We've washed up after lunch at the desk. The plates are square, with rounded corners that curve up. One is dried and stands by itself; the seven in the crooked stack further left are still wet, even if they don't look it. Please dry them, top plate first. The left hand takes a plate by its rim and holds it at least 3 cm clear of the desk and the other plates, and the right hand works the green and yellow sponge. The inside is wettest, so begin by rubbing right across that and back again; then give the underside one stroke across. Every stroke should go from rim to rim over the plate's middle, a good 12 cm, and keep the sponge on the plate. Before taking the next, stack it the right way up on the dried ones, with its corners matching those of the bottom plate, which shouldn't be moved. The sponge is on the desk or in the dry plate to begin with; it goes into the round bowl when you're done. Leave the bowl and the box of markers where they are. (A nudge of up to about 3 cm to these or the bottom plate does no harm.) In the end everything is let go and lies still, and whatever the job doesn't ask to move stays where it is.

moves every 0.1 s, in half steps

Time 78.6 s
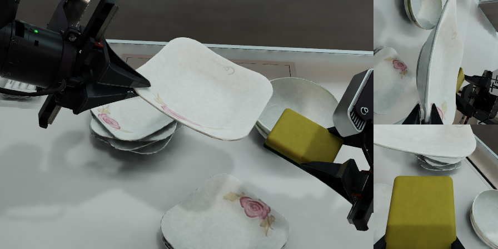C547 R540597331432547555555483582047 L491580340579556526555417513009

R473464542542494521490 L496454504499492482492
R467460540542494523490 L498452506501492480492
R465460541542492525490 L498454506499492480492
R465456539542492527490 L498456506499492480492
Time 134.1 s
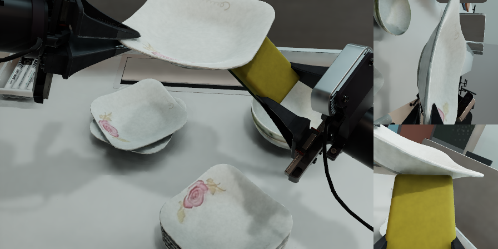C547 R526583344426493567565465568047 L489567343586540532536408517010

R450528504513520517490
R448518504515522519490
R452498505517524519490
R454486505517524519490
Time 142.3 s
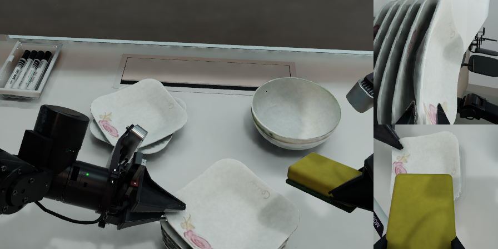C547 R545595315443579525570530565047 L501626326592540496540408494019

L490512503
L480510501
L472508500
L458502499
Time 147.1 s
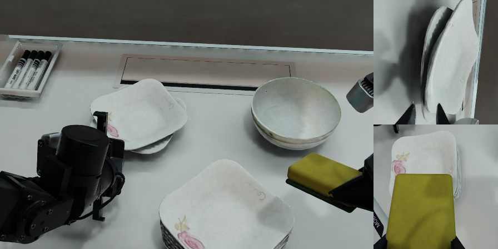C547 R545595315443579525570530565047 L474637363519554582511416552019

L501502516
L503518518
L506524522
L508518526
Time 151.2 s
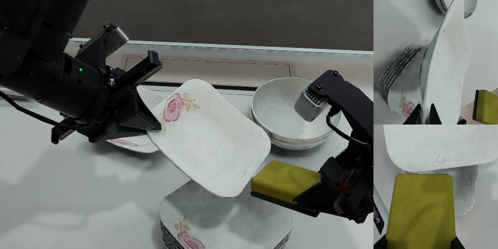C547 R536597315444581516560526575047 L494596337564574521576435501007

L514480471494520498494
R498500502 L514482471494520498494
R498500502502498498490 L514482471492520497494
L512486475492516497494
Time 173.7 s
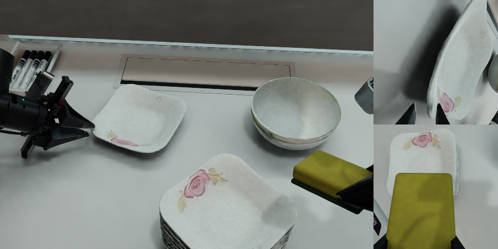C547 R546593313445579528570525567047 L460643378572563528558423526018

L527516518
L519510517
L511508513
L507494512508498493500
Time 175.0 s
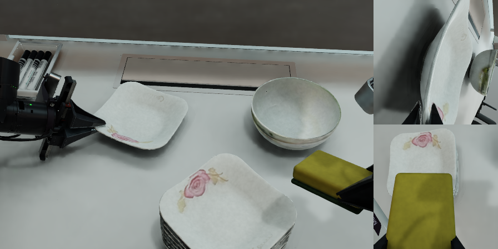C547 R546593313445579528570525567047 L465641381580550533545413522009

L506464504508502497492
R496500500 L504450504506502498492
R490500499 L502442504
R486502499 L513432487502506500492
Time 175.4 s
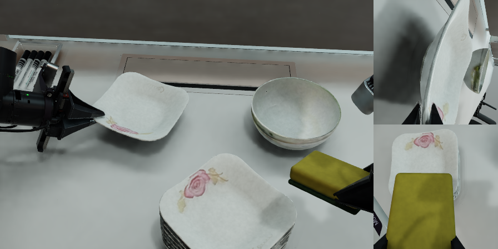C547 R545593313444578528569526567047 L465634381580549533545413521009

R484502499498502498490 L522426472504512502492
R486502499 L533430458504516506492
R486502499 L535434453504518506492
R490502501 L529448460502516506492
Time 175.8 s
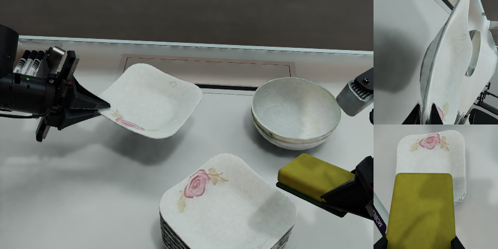C547 R542593312444579526569526567047 L470623373582551526549414516009

R490502501500502496490 L529450458503516508492
R488504501 L531448454503516510492
R486502501498502496490 L536444447505518510492
R486502501 L536442447505518508492
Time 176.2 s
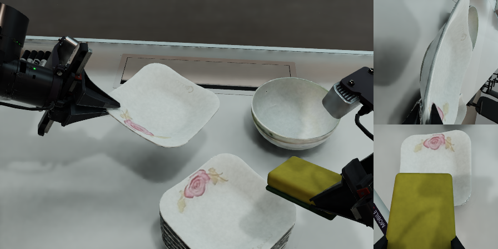C547 R539593312445580525569527567047 L477614364581556518555417511009

R488502501498504496490 L534446447505518510492
R488502501 L532448448505518512492
R492502503 L522464464505514508492
R492502505 L521464462503514508492
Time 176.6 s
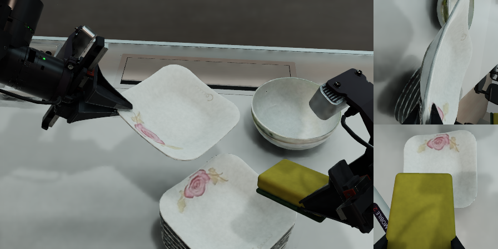C547 R536593311446580524570527567047 L482607356579561511561421504009

R490502503500504496490 L527460456503516512492
R486502501 L534448445505520512492
R492502503 L523462462504514506492
R492500505 L519466463505512510492
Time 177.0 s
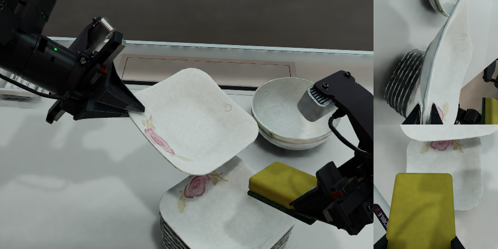C547 R534593310446581524570527566047 L487600348576564504565424497009

R492502505500502496490 L521466460505514514492
R490502503 L525460456505516512492
R494502504 L518468465503514508492
R494500504 L510478475503510510492
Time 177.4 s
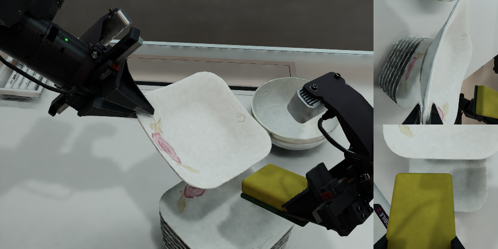C547 R532594310447582522570527566047 L491594342571570500570429489009

R496500504 L511482479503508508492
R496500504 L513486479503508508492
R498500504 L509488483502506506492
R498500504 L507488487502506506492
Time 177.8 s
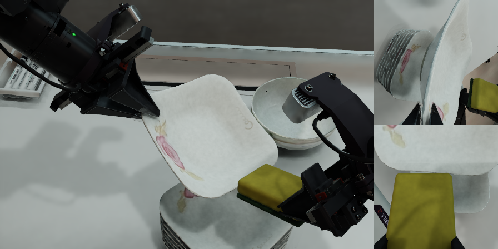C547 R531594310447582523570527566047 L493591338568573498572432486009

R498500504500504496490 L505490490500506504492
R498500504 L507490487500506504492
R500500504 L507492487500506504492
R500502504 L507492489502504504492
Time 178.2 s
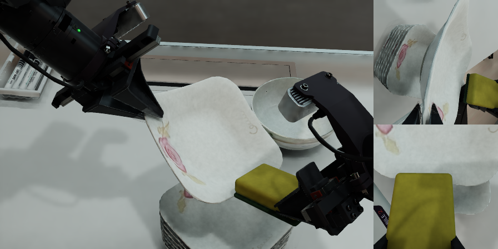C547 R530594310448582522571527565047 L495589336566575496573434483009

L504496494
R502500504 L500498498
R502500504
R502500504
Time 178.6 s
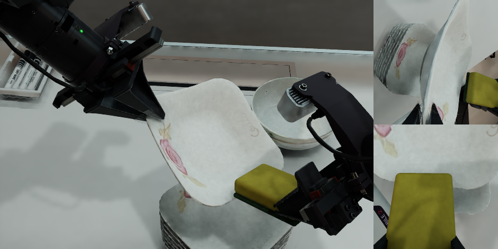C547 R530594310448583523571527565047 L495589335565575495574435482009

hold
hold
hold
hold
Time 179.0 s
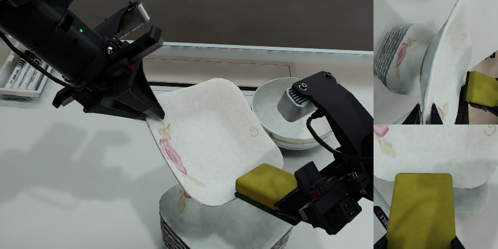C547 R530594310449583523572526565047 L495589335565576496574435482009

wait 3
R496504502501502492490
R490508507501504482490
R492512507499504486490
R498514504497502492490
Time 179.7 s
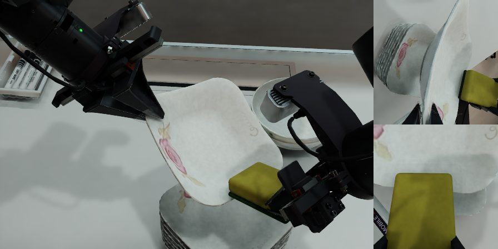C547 R528595311455586524574521564047 L495589335565576496574435482009

R491514513
R480516523
R465514541 L504496498
R455510551 L506494498
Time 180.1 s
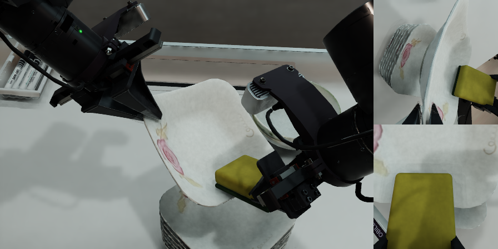C547 R523597317456586524574520564047 L494590336564577497575437482009

R454498557 L506494498
R460484557 L506494498
R475484538 L508494495
R476484536 L508496495
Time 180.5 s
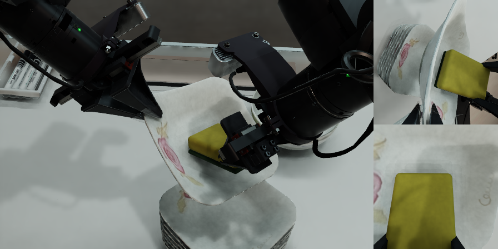C547 R517594327455586525574520564047 L494589336565576496575436482009

R471478542 L504498498
R474484536 L504500498
R480472531 L502500496
R482456535 L502500496
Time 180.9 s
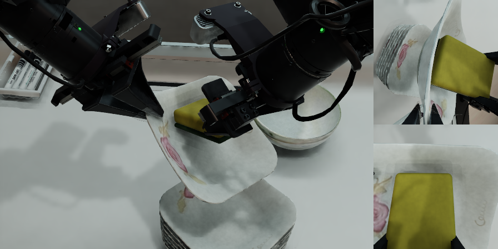C547 R512588335456587524574520564047 L495589336565575496574435482009

R486456533
R492466525
R498496506502500502490
R501524488
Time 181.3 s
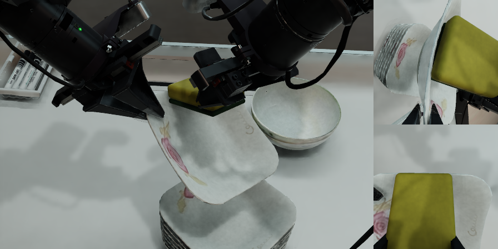C547 R511584338456587524575520564047 L495589335566575496574435482009

R510544471504500504490
R513554461504500506490 L500498504
R508538473 L500498506
R514524469 L500498506
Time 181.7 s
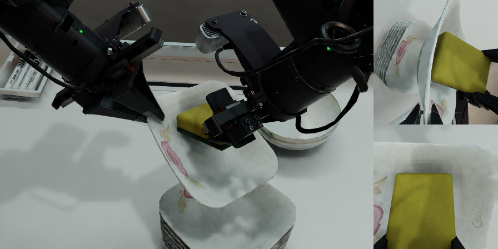C547 R513592332454585527575520564047 L495589335565576495574435483009

R527526450 L500498506
R527524452 L500498506
R529526452 L498498506
R534530445
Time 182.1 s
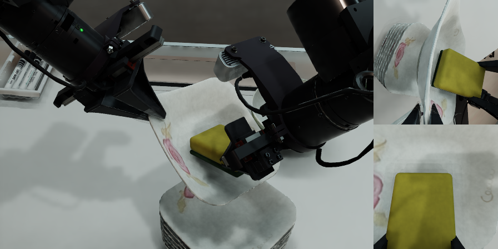C547 R518595325453584528575520563047 L495589335566575495573434482009

R529524452 L496502502
R533514452496498496490 L496502502
R542506443 L496502502
R544498443 L496502502
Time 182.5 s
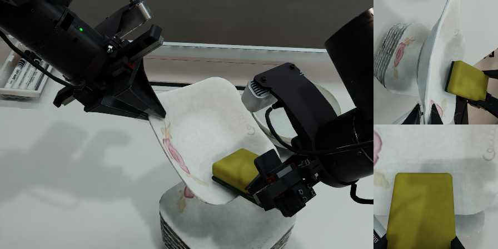C547 R525596316454584529575519563047 L495589335566575495573434482009

R537496451494498498490 L496502502
R530488464494498498490 L496504502
R530474468494498498490 L498506500
R527472482508496501490 L494502502500496504492
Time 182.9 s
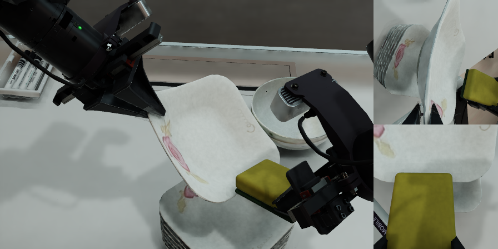C547 R531593311455585528575519563047 L495588336566575496573434482009

R526478492518494503490 L492498505502492504492
R524488504528494504490 L490490507502486500492
R521492515534494504490 L491484509500482496492
R518494523538492505490 L493478511497478490492
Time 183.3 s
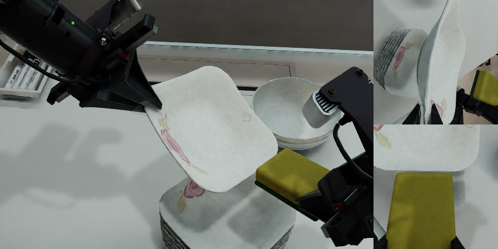C547 R536590311453578541574509567047 L494586337568573501573433487009

R516496529540492505490 L493478513495478488492
R512498531540490505490 L495472510495478484492
R508498533540490505490 L497470508495480482492
R503498538540490505490 L497468508495482480492
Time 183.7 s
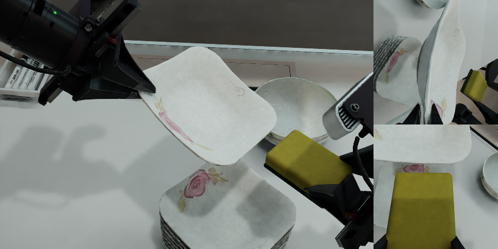C547 R539591316449565557571495570047 L492581339573567509568426499009

R499496540541490507490 L497466508495484480492
R493494545541488509490 L497468508495484480492
R489490547541488511490 L498468506495486480492
R483486547543488515490 L498468506495488482492
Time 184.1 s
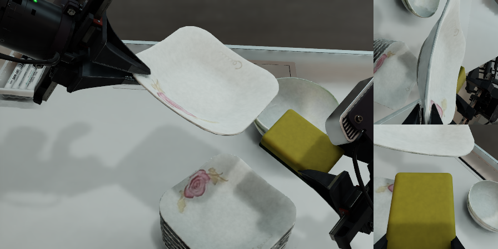C547 R538593324442547566568483571047 L491576340579559515559419508009

R479482548543488517490 L498468506495488484492
R475478548544488521490 L498470506495486484492
R473476546542488521490 L496472506495486484492
R482478529529492516490 L498480506497492488492
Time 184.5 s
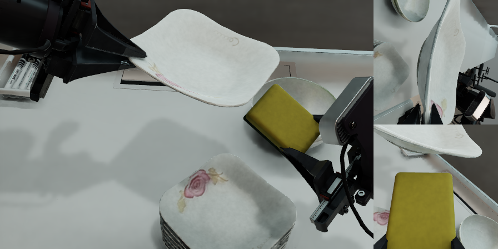C547 R534592332434525571566474571047 L491571341583553519551415515009

R484476525527492514490 L500482506497492490492
R484478523525492514490 L500484504497492492492
R484482523523492514490 L498484506499490492492
R489482515517494513490 L498488506500494494492
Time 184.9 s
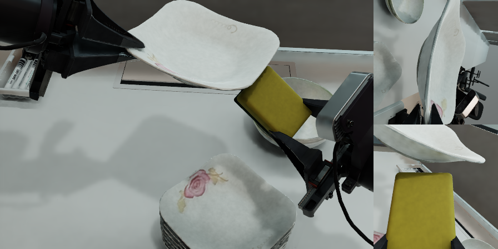C547 R531589337429510570565470570047 L490568341584549522546413519009

R491484511515496511490 L498490506500494496492
R491486511515496509490 L500492506500494498492
R491488511515496509490 L500490506502494498492
R491488509513494511490 L500490506502494498492
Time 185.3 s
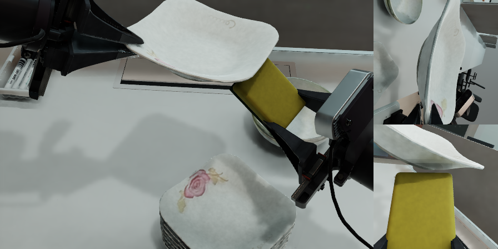C547 R530588339428502569565468569047 L490568342585548523544413521009

R491488509513494511490 L498490506502494498492
R492488507513496509490 L499492508502494498492
R496490502508498505490 L499494508
R498492500 L499498508
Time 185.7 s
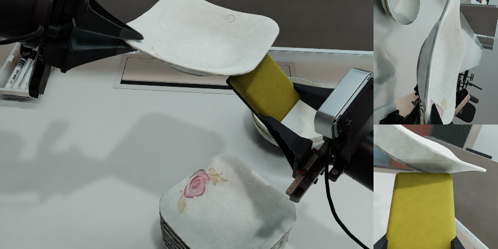C547 R528587341426494567565468569047 L490566342585547524542412523009

L498498506
L498498506
L498500506
L498500504
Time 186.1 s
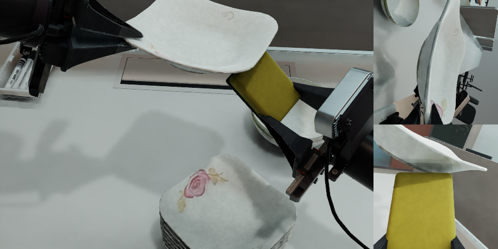C547 R528587341426493567565468569047 L490566342585547525542412522009

hold
hold
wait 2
R502496504496496504490
R502492506491490511490
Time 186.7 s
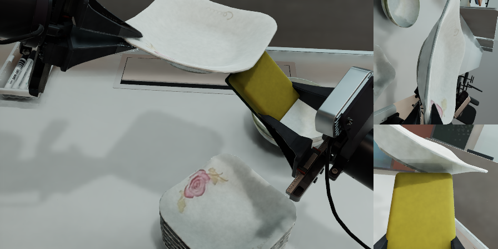C547 R528586341425493566564470570047 L490566343584547526542412522009

R504480506493492509490
R502472504496496504490
R482498503502508506490
R464522501507518512490
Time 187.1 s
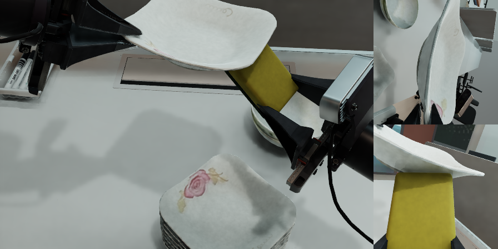C547 R526585342425491566565474571047 L490566343584547526542412521009

R450528502511524515490 L502504498
R450514506513528517490 L502504498
R459498511513530517490
R461486511513530517490
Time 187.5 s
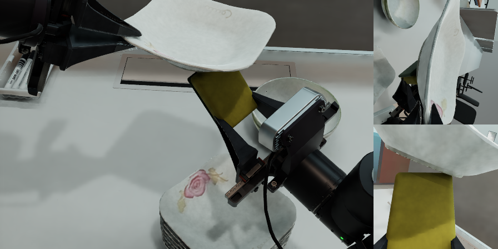C547 R515590342436481575577477560047 L490566343584547526542412522009

R465482513513530517490
R465482513513530517490
R453480511509530511490
R442478508502530504490
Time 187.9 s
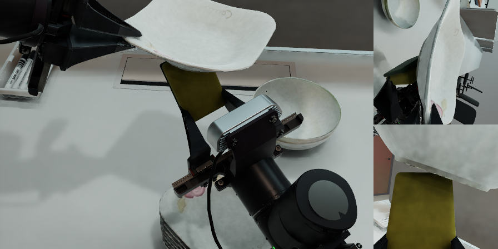C547 R505589344451474583587482545047 L490566343584547526542412522009

R464482505500520500490
R472488502500518498490
R472490502498522498490
R462492501496526498490
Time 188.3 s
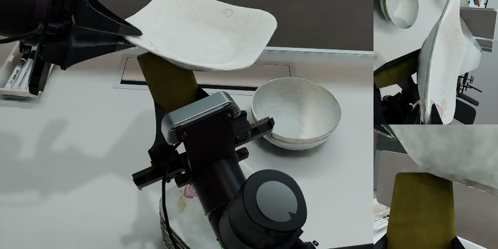C547 R498588344463476590592482534047 L490566343585547526542412521009

R464492503496526498490
R460476505496528496490
R456460505496528496490
R452448503496526496490
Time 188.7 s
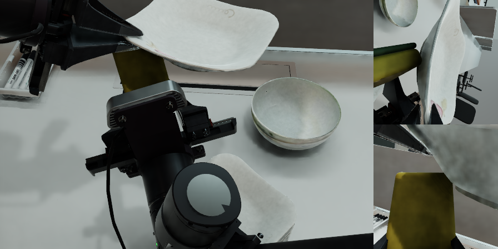C547 R490585345476480595596482521047 L490566342585546525542412521009

R460448507494530498490
R476492506494522496490 L496502506
R486530499498512498490 L496502506
R500552478488494495490 L501508510506494502492
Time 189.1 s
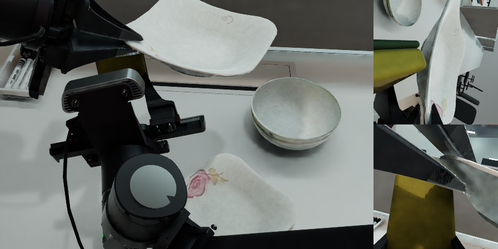C547 R483584345487484598598481510047 L490568342584548525543413523009

R509552455475482490490 L507508514514492497492
R520534440471474492490 L511512515520490497492
R526528436472472494490 L513508517524488498492
R521524452478480496490 L511500515520492499492
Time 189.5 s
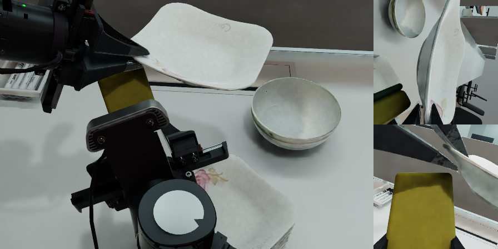C547 R487590334473500596594480527047 L491574345581548533544412519009

R525516452480480495490 L509508513520494501492
R534514443478476496490 L511518511522496502492
R531508452482478497490 L511516507520498503492
R535506453480476497490 L510520503518504505492
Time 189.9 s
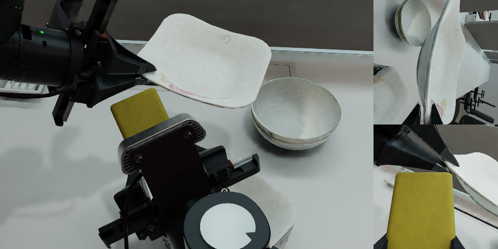C547 R492590326461510592590482540047 L493580346579548538546413515009

R543506449478472496490 L512526497519508507492
R539500457482478497490 L512522495517508507492
R543506463476482496490 L511526487511520507492
R555510460467482492490 L513530479506530506492
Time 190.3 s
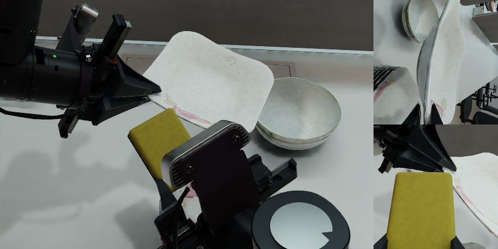C547 R499590318448521583583488555047 L494587344578551536552415507009

R546504469474486494490 L512528477502528504492
R548506473472490494490 L514532467492528499492
R560510474465492490490 L515532461487530493492
R553506480471494492490 L514524465487526491492
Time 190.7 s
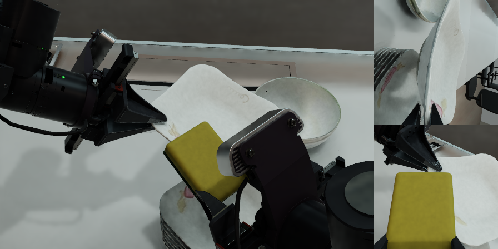C547 R511588312443538573578497562047 L496596338582554518554416503009

R553510480469494490490 L513524463487524489492
R563512480463492489490 L513524461487524485492
R551504482473496492490 L512516469491518487492
R551508480469492490490 L514516471495516486492
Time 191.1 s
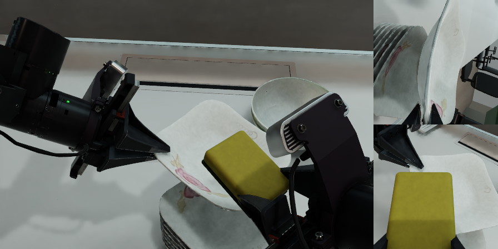C547 R520588310444551565577505563047 L496603333585552505552415506009

R559510482465490488490 L514516471499516484492
R545506483473492492490 L514510473499516486492
R537512479473490492490 L514508477501514486492
R537508483473490492490 L513506479503512486492
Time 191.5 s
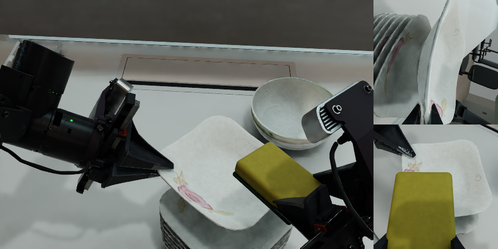C547 R530589309445566551576514564047 L498608329588548500548412504009

R539504485475490492490 L512508477503512486492
R525506482481490493490 L511500481503510488492
R521506482484490495490 L511496485505510490492
R519504485484492497490 L509496487503510490492
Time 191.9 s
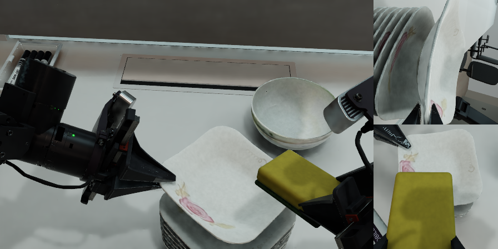C547 R536589308446573542574519564047 L498611328589545499545411502009

R517504487484492497490 L509496485503510490492
R515504487486492497490 L509498485503508490492
R515502487486494497490 L509496487503508492492
R513502485486494497490 L507494487503508492492
